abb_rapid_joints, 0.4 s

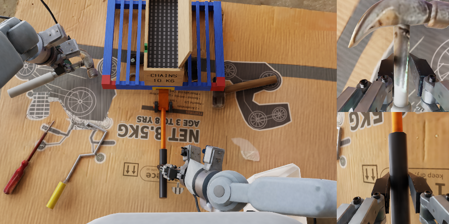R joints -36 53 -68 94 108 11 23, 241 26 48, 27 51 -81, -8 -83 -55, 23. L joints 0 -56 87 -43 -50 12 35, 547 300 55, 13 -20 -97, -90 -42 -4, 19. Camera 107 12 1219, 25 0 -97, -1 -100 0
T_ROB_R: MoveAbsJ [-35.6,52.6,-68.4,93.9,108.2,10.7,23.2], vmax, fine, tool0;
T_ROB_R: g_MoveTo 23.5;
T_ROB_L: MoveAbsJ [0.1,-56.2,86.6,-42.7,-49.8,11.8,34.8], vmax, fine, tool0;
T_ROB_L: g_MoveTo 18.7;

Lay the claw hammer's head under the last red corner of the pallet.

T_ROB_R: MoveAbsJ [-36.0,52.3,-68.9,93.0,108.3,10.3,23.9], vmax, fine, tool0;
T_ROB_R: g_MoveTo 0.0;
T_ROB_L: MoveAbsJ [-2.4,-55.0,91.1,-46.7,-37.4,3.9,38.5], vmax, fine, tool0;
T_ROB_L: g_MoveTo 0.0;
